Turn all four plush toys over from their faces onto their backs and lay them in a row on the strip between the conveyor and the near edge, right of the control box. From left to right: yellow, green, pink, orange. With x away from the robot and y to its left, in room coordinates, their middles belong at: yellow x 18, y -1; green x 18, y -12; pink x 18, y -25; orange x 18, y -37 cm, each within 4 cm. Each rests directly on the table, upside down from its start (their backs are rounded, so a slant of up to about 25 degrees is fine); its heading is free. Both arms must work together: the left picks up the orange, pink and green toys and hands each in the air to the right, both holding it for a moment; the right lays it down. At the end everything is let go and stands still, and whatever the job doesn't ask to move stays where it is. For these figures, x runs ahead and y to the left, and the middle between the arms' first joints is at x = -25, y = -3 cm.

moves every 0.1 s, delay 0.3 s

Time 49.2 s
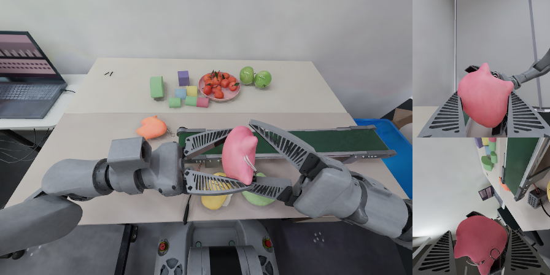C557 R519560283409492540476589461119e629544179 L524562284598481508509504400099e423516231

R499501500500500500494
R499500500500500500494
R499500501500500500488
R499500501500500500488
R499500501500500500488
R500500500500501500488
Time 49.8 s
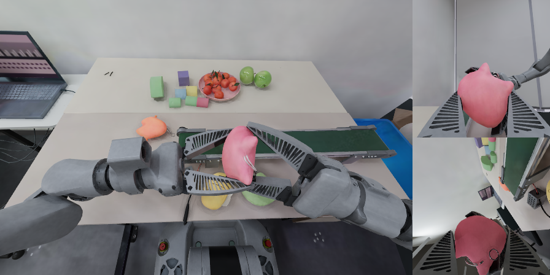C557 R519560283408493539476589461111e629544179 L524562284598481508509504400098e423516231

R500501500500501500488
R500501500500500500494
R500500500500500500494
R500500500500500500494
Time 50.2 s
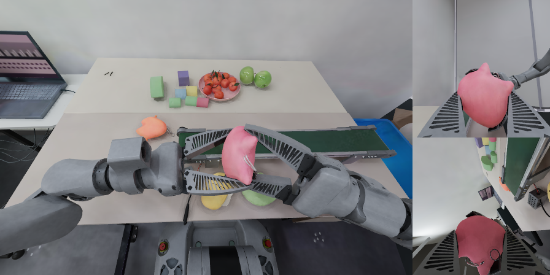C557 R519560283409493540476589461099e629544179 L524562284598481508509504400098e423516231

R500500500500500500504
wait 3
L499499500500500500522
R501500499 L499500500500500500522
R511501496501499499500 L491501501500500500521
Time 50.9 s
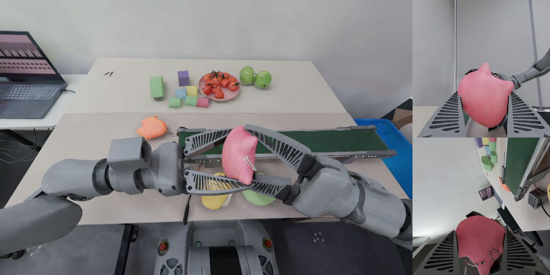C557 R519560283409492540476589461099e629544179 L524562284598481508509504400098e423516231

R522502493502499497500 L484503502500500501505
R526503493505497491500 L475509507498498505500
R523505493508494486500 L471512511496496509500
R520504495510492484500e514483510 L472511512496495512500
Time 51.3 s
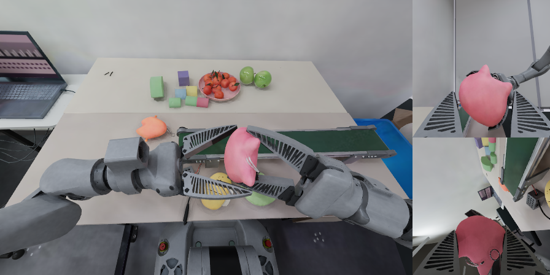C557 R521560283408493539477590462099e630543179 L522562284598481507508504400118e422516230

R520503497510492484500 L475508514496495512500e473473486
R520502498510493485500 L475507516496495512500e476474485
R520503498511493484500 L474511515495494512500
R521504498511493484500 L475511516495495512500
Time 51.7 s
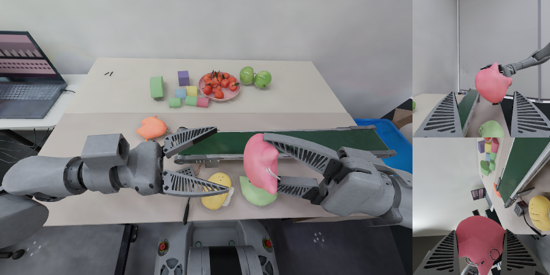C557 R529563281406505533495595470099e636537181 L513566286599491511511501401118e417511228

R520504498510492484500 L475510518496495513500
R519503498510492484500e503492509 L474510520496495513500
R520503500510493484500e502495508 L473510520496495512500
R519506498510493485500 L474512520496494512500
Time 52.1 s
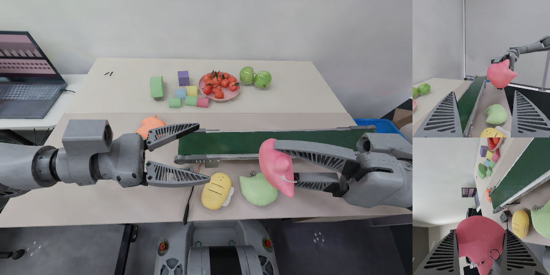C557 R539566280406524525521597487099e640530185 L503570292598510518518497402118e408500222

R518508497510492485500 L474513520495494513500
R518505499510492485500 L473512521495495513500
R518505499510492485500 L473512523496495512500
R518506499510492485500e501496505 L473513523496495512500
